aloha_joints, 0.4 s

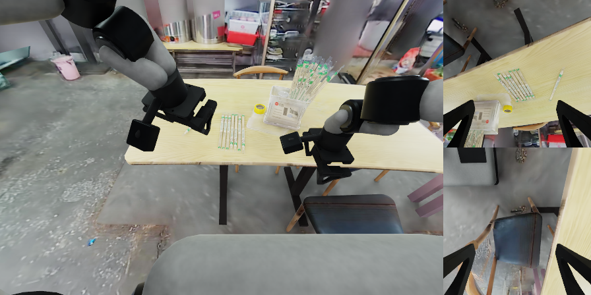R joints -84 72 -88 -135 11 52 -56, 356 -192 84, 3 -2 -100, 100 -2 3, 89. L joints -86 75 -65 -128 -50 -62 -37, 377 127 209, 30 -17 -94, 47 88 -1, 90. Torso joints 480. Base. Camera 64 58 458, 69 -1 -72, 0 -100 0
[-1.507, 1.304, -1.137, -2.239, -0.868, -1.085, -0.644, 0.99, -1.459, 1.261, -1.539, -2.349, 0.199, 0.899, -0.975, 0.99, 0.480, 0.000, 0.000, 0.000]

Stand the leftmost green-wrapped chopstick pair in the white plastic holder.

[-1.507, 1.304, -1.137, -2.239, -0.868, -1.085, -0.644, 0.99, -1.459, 1.261, -1.539, -2.348, 0.198, 0.899, -0.976, 0.99, 0.480, 0.019, 0.000, 0.000]
